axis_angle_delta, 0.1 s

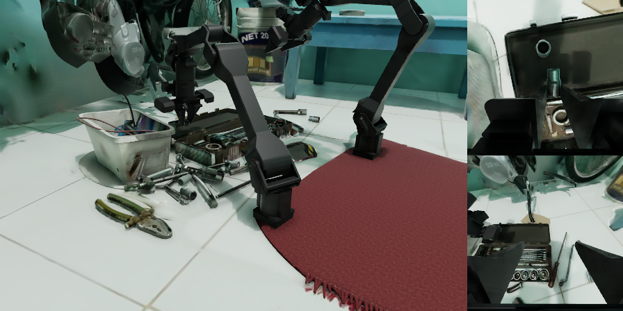R 354 -217 289, 75 3 -66, 3 -100 -1, 86. L 473 87 79, 15 -5 -99, -12 -99 3, 18. Camera -348 712 409, 64 -66 -40, -72 -70 0

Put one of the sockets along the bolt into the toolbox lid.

right position: 0.0 0.0 0.0; rotation: 0.28 -0.48 0.84 0.1
left position: 0.4 0.1 -1.2; rotation: 0.11 -0.85 -0.52 0.4; gripper: 0.0
